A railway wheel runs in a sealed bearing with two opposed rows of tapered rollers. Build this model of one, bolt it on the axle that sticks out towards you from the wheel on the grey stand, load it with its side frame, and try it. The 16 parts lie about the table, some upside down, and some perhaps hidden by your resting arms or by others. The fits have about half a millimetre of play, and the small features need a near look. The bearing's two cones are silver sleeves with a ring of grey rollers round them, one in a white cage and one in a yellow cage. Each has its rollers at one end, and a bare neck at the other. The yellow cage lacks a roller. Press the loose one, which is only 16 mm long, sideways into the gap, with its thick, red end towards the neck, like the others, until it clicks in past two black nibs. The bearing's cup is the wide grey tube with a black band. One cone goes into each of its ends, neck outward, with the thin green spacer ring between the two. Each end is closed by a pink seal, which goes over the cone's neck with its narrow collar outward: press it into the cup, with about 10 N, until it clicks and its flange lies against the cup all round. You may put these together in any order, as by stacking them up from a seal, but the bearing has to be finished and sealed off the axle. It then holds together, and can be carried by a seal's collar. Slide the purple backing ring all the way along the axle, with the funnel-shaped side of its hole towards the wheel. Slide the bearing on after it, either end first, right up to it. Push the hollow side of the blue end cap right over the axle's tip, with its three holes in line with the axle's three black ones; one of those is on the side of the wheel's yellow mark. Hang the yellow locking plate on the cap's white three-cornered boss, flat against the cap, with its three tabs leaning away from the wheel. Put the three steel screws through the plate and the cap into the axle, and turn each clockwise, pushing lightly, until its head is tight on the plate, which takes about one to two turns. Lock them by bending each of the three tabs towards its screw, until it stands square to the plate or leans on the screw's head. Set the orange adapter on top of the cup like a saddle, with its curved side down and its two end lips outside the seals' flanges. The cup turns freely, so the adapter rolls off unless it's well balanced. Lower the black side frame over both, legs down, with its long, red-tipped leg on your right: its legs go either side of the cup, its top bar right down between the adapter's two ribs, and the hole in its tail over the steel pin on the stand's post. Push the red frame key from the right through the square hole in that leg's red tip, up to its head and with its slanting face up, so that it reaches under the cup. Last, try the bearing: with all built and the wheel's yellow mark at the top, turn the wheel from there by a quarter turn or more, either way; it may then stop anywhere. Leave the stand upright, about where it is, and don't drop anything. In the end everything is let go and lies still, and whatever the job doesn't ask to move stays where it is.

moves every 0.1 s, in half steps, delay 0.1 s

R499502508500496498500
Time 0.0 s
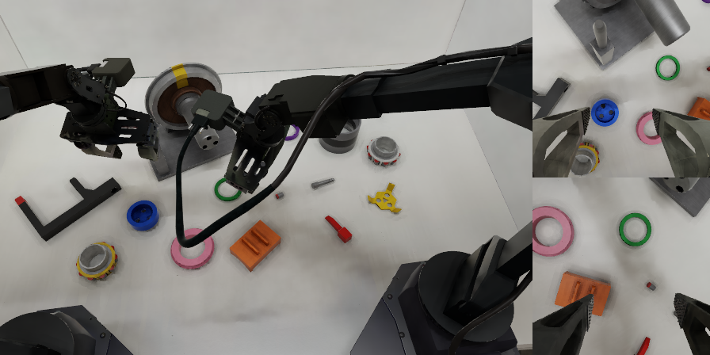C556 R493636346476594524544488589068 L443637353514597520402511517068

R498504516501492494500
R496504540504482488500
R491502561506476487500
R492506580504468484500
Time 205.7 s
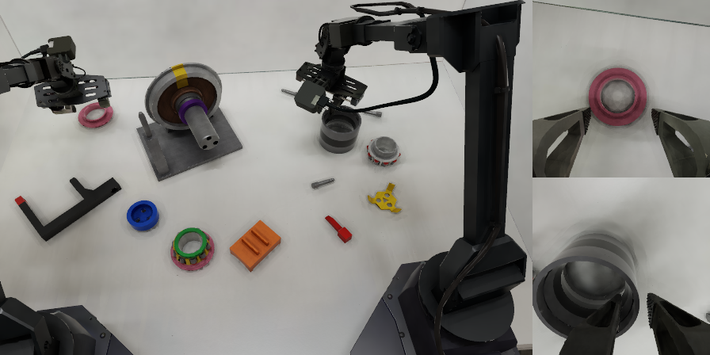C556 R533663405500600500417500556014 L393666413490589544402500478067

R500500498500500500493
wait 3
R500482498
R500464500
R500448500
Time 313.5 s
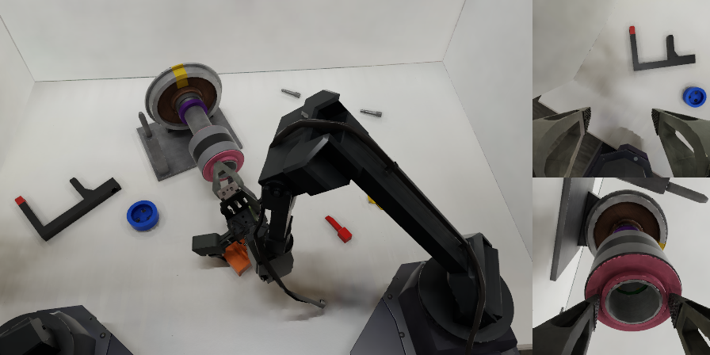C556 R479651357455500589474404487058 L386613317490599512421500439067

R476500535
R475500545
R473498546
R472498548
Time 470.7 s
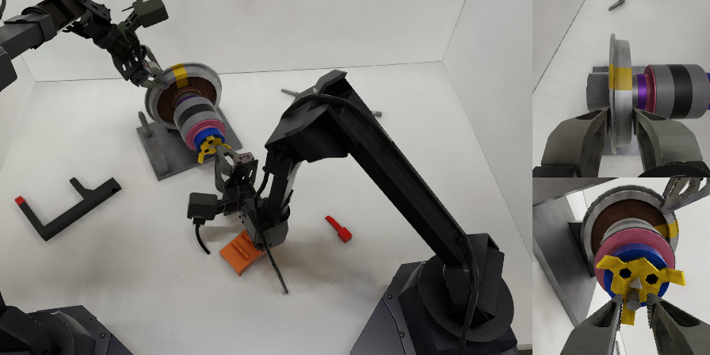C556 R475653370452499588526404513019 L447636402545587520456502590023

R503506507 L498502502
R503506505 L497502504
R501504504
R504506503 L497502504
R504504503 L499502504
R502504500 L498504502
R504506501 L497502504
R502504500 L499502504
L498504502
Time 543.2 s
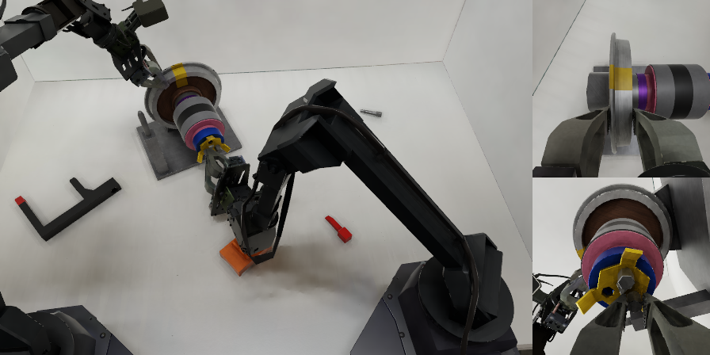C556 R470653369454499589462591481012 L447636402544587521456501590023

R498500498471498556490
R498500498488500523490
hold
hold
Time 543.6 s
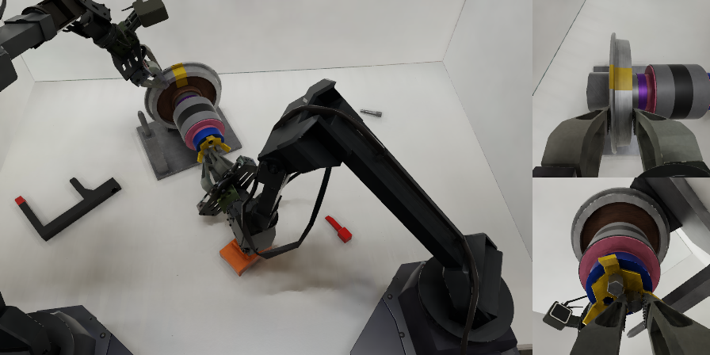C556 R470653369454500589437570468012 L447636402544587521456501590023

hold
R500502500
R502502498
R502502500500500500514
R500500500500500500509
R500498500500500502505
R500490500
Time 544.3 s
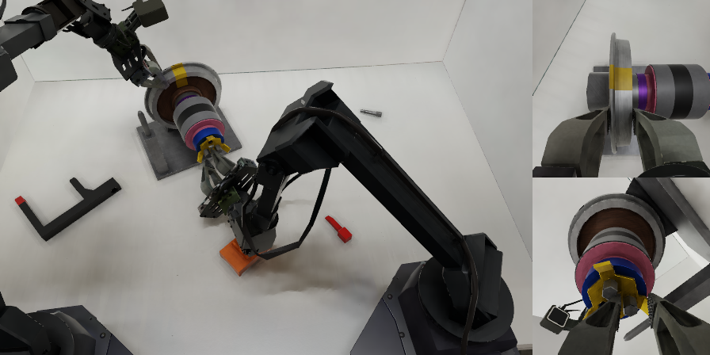C556 R470655369454502589437570467021 L447636402544587521456501590023

R498486502
R498488502
R498488500
R501490496
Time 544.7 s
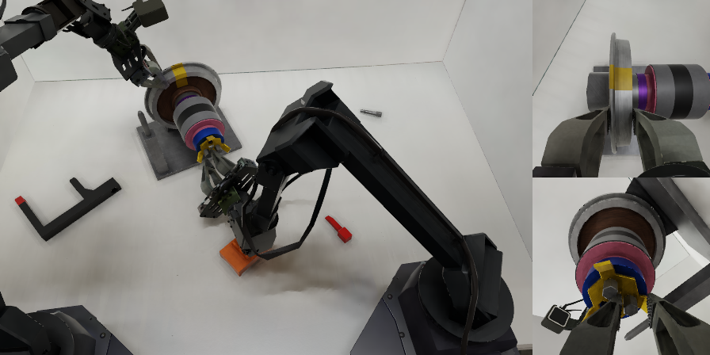C556 R470655369454501589437570467020 L447636402544587521456501590023

R503490492
R506494489
R506492487
R506492487
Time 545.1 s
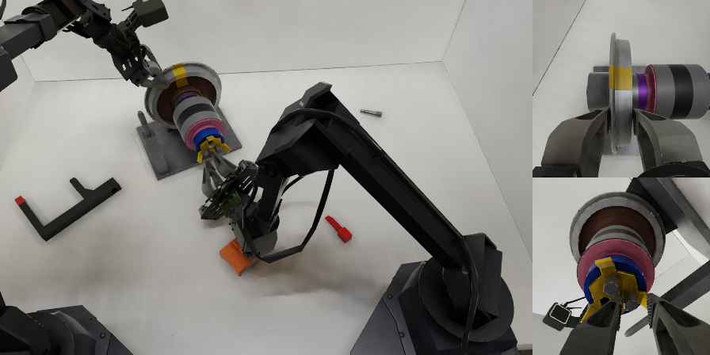C556 R471655367454501589437570467020 L447636402544587521456501590023

R504490488
R501490494522502463500
R502490500542502423500
R500490502551502403500
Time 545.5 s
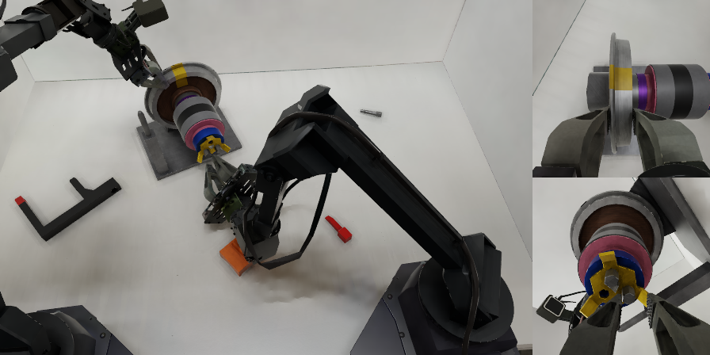C556 R471655365454500589448581473020 L447636402544587521456501590023

R500490502554504399500
R499490504554504399500
R501492504554504399500
R500492502554504399500
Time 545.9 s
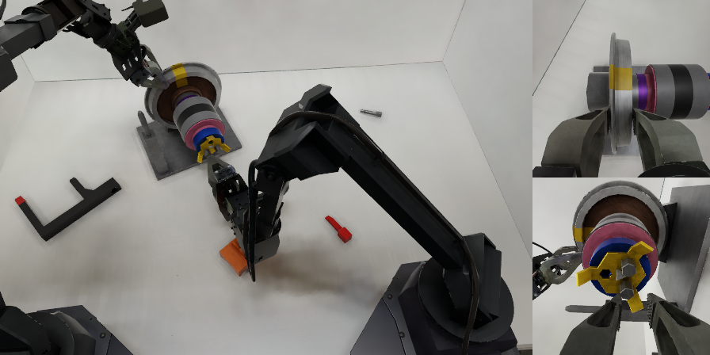C556 R471655365454500589512599506020 L447636402544587521456501590023

R500492502554504399500
R500490502554502399500
R502490502554502399500
R500490502554502399500
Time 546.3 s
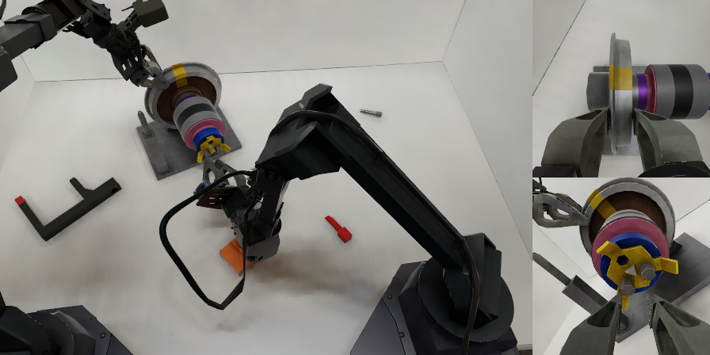C556 R472655365453500588574555539020 L447636402544587521456501590023

R499492504554504401500
R497490504554504401500
R500492502554504401500
R497490504554504401500
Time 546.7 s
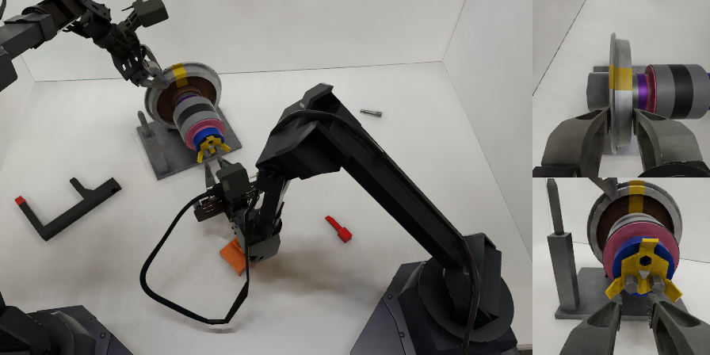C556 R472655365453500588588491547020 L447636402544587521456501590023

R498490502554504401500
R496490501552504401500
R496490501551502403500
R495490503551502405500
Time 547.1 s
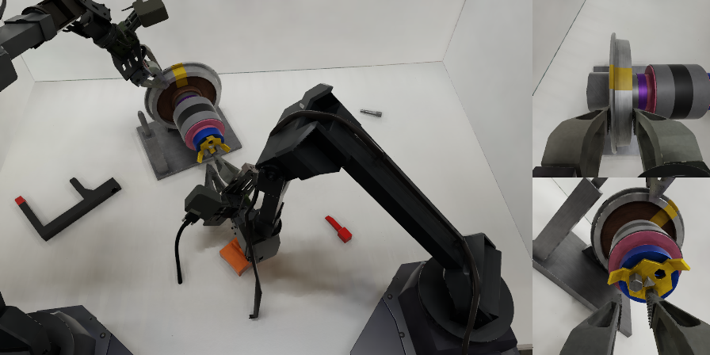C556 R473655365453500588557424530020 L447636402544587521456501590023

R493488503553502403500
R495488503553502403500
R495490503553504403500
R495492503533502442500
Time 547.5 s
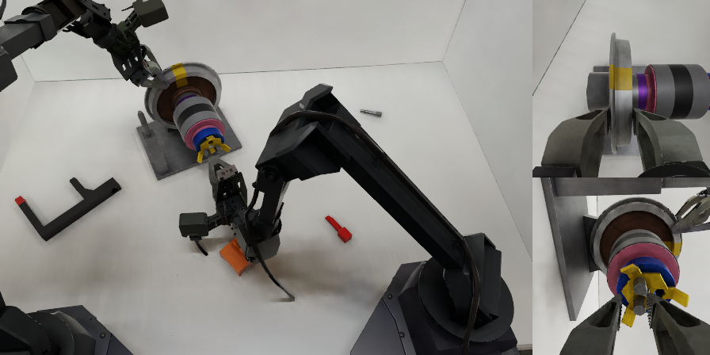C556 R473655365453501588486401494020 L447636402544587521456501590023

R495492503513502482500
R494492501
R493492503
R493494503
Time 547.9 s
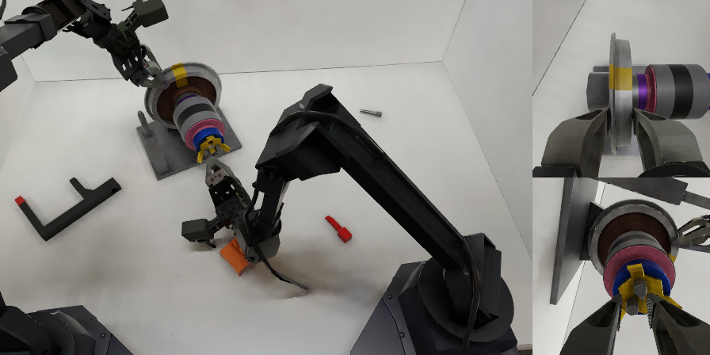C556 R473654365453501588476404488020 L447636402544587521456501590023

R493492503
R496494501
R498496502
R498496500
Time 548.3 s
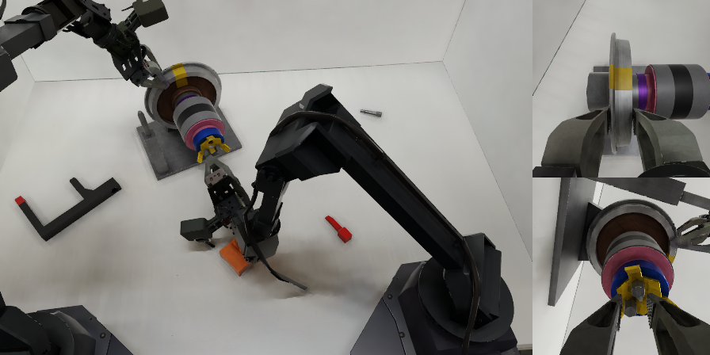C556 R472654366454500589477403488020 L447636402544587521456501590023

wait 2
R496496499
R494494499
R496496499497500504500
R496496499497498506500
hold
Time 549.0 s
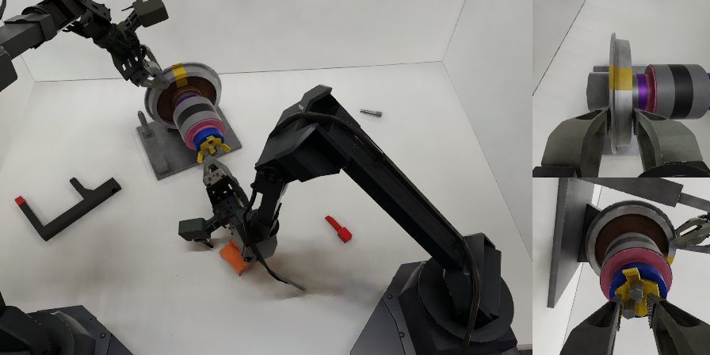C556 R472654365453500589479403489020 L447636402544587521456501590023

R500496502
R502496502
R502496502
hold
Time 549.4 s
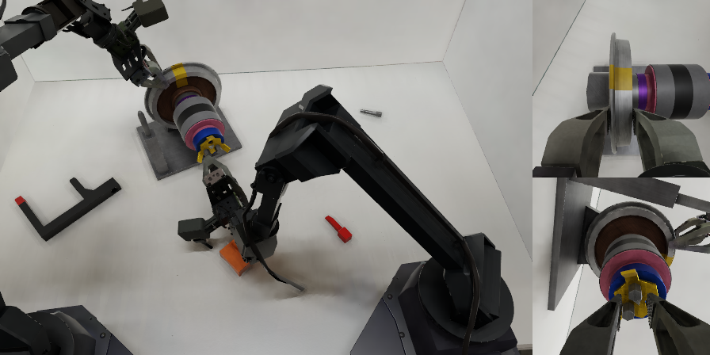C556 R471653365453500588480403489020 L447636402544587521456501590023

hold
hold
R504504501
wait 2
R504502503498502502500
R503502505497502504500
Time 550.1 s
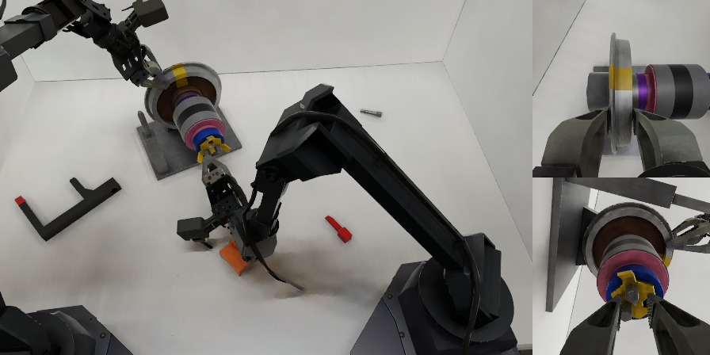C556 R471653365453500588481402489020 L447636402544587521456501590023

R500502510
R498502516
R493502517500502502500
R490500515
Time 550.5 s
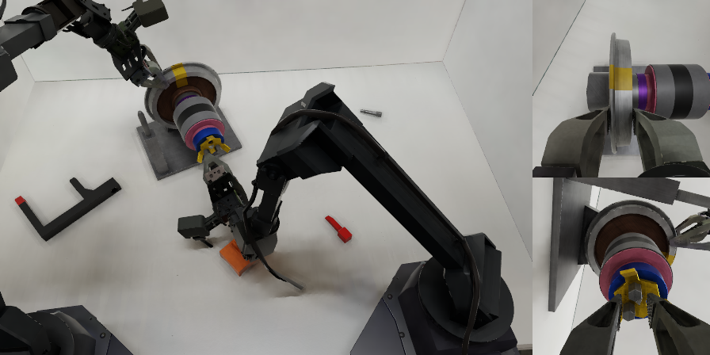C556 R471653367453500589482402490020 L447636402544587521456501590023

R490500513
R493502509
R495502505
R493502503
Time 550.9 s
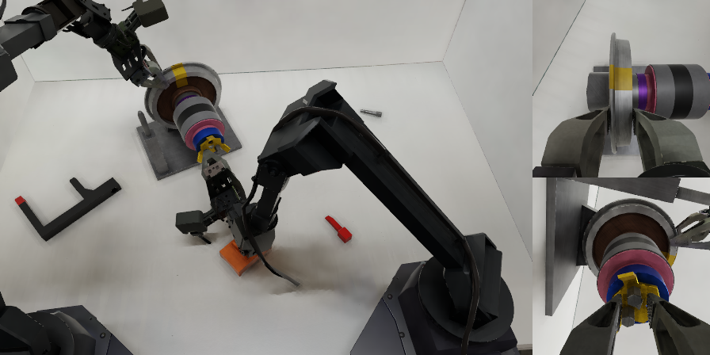C556 R471653368454500589483402491020 L447636402544587521456501590023

R495504503
R496502501
R498504502
R498502502
R498506500
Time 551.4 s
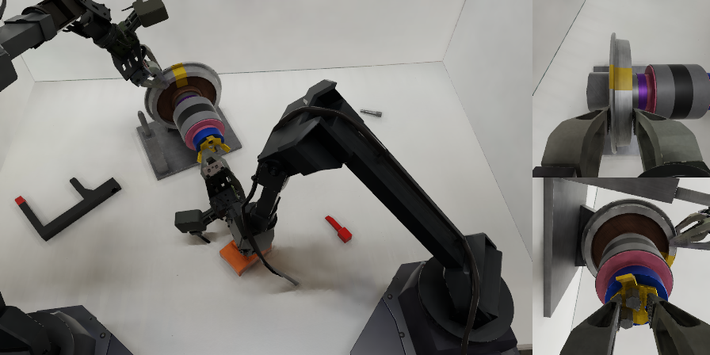C556 R470653369454499589483402490020 L447636402544587521456501590023

R500508500
R502504500
hold
hold
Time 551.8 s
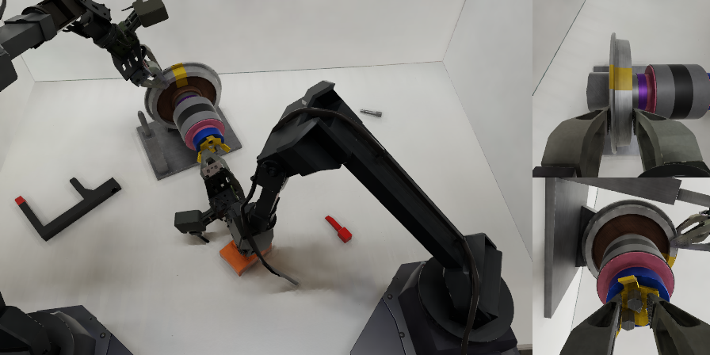C556 R470653369454499589483402490020 L447636402544587521456501590023

R500502500500500500481
R500500500500500500481
R500502500498500500489
R500502500498500500489
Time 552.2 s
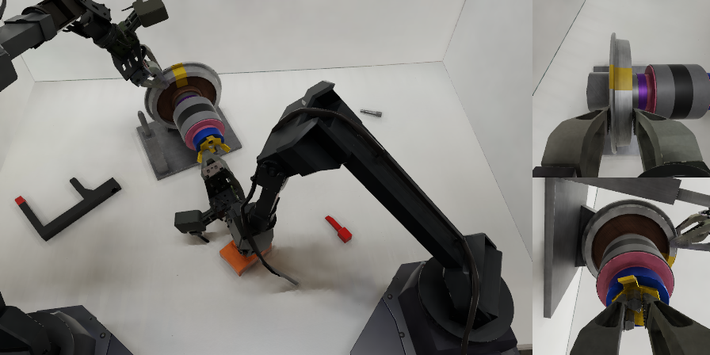C556 R470653369454499589483402490012 L447636402544587521456501590023

R500502500498500500489
hold
R500500502
R500500502480498539490
R500500502460496579490
R500500502448496599490
R500500502446496603490
R500500500466498566490
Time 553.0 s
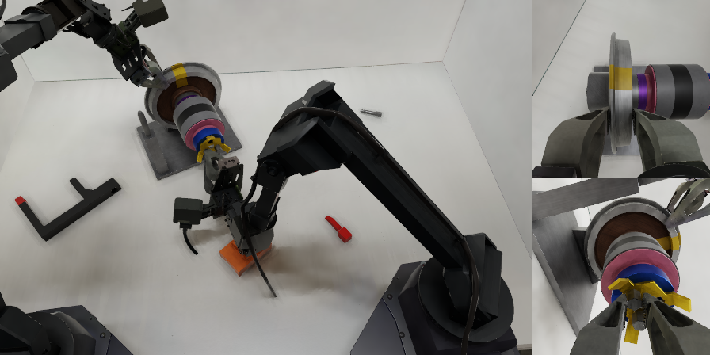C556 R470653369454499589531406514012 L447636402544587521456501590023

R500500500486500526490
R500500500495500505490
hold
hold
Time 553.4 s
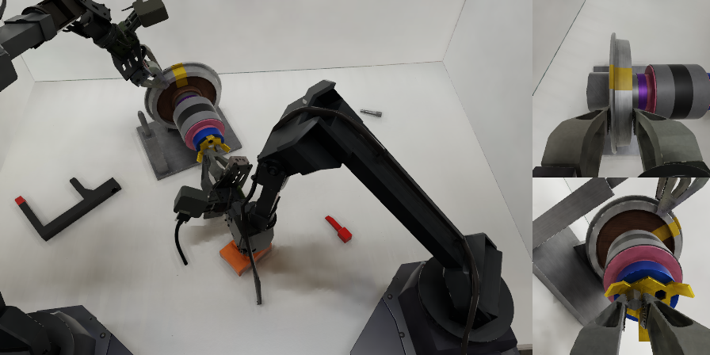C556 R470653369454499589547415523012 L447636402544587521456501590023

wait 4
R500502500480498537490
R500502500463498573490
R500500500454496592490
R500500500451496594490
R500500500469498558490
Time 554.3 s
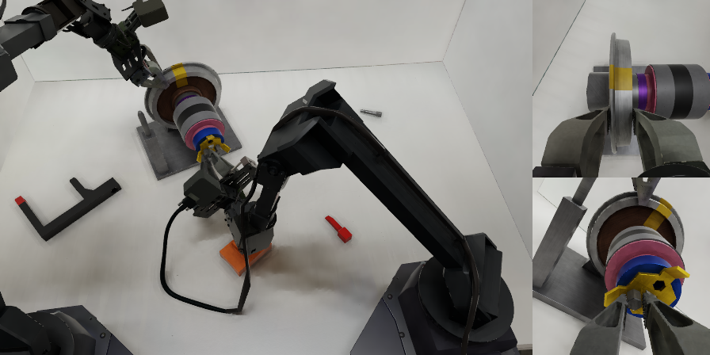C556 R470653369454498589578452539012 L447636402544587521456501590023

R500500500487498522490
R502502500
hold
R500500500480498535490
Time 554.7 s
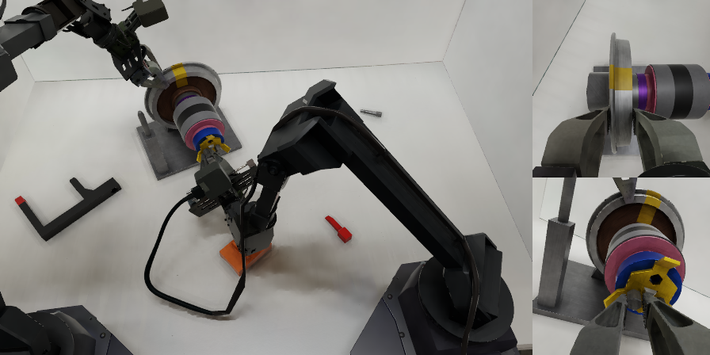C556 R470653369454498589585470543012 L447636402544587521456501590023

R500500500463496571490
R500500500454496590490
R502500500452496592490
R500500498469496558490
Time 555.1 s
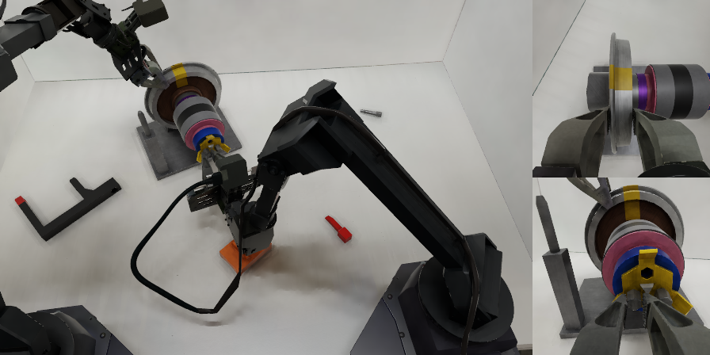C556 R470653369455498589585528544012 L447636402544587521456501590023

R500500500488498523490
hold
hold
R502502498480498535490
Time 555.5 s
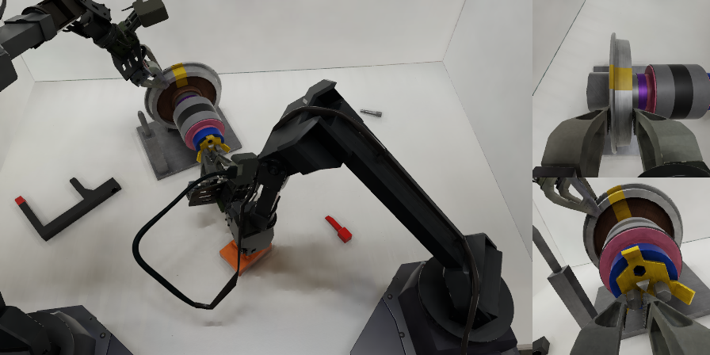C556 R470654369455498589582539542012 L447636402544587521456501590023

R502500500463496571490
R502500500454496588490
R502502498454496592490
R502500498471498558490
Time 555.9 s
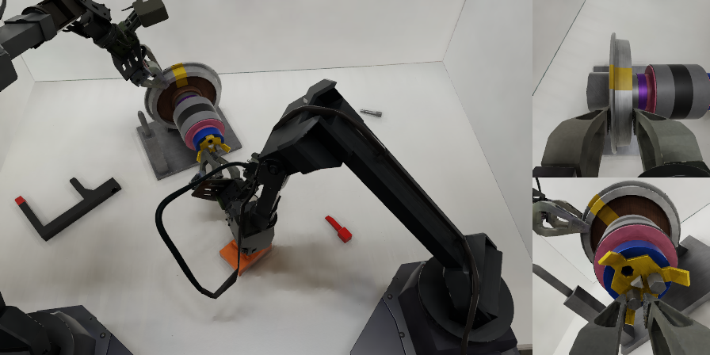C556 R469654369455499589555578529013 L447636402544587521456501590023

R502500500488498523490
hold
hold
R504502501
